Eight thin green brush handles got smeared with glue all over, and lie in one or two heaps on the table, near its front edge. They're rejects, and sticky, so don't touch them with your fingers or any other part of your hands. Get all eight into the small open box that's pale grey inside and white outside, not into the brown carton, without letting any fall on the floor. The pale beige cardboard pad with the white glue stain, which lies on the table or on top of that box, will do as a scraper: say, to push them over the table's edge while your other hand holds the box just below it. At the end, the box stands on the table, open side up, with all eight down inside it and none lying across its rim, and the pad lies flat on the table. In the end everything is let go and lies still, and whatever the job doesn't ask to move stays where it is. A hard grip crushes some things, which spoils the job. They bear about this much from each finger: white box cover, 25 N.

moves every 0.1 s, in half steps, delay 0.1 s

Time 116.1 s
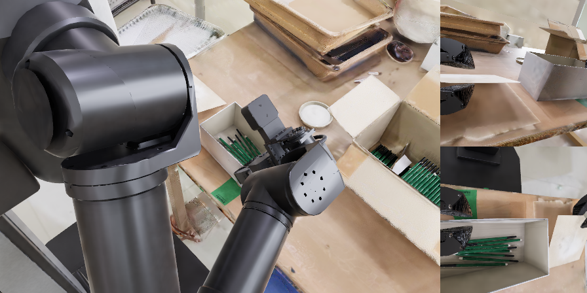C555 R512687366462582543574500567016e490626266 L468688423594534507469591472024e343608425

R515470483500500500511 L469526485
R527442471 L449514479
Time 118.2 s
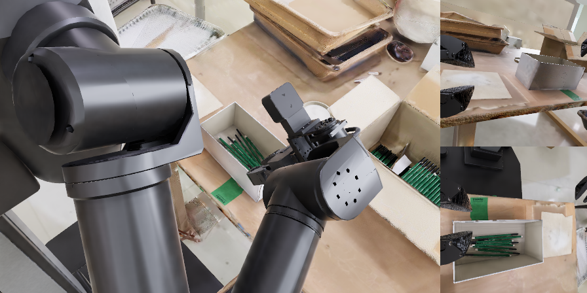C555 R519671358462582543574500567029e496618259 L447682416594534507469591472027e337592432

hold
hold
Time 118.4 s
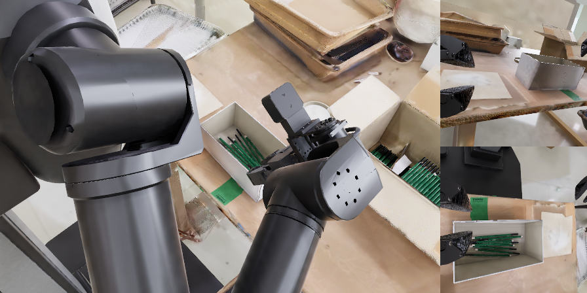C555 R519671358462582543574500567029e496618259 L447682416594534507469591472027e337592432

hold
hold
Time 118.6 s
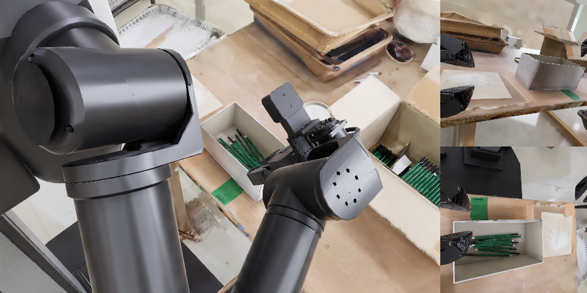C555 R519671358462582543574500567029e496618259 L447682416594534507469591472027e337592432

done
